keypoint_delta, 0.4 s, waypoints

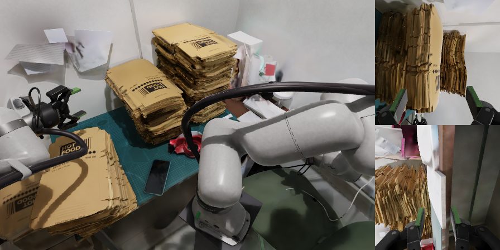R 459 773 668, -61 19 77, 12 98 -15, 46. L -387 477 584, 47 20 86, 9 -98 18, 91. Camera 795, 0 72 69, 100 0 0

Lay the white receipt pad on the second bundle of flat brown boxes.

R482538536504469496492462511 L500500500500504499500496501
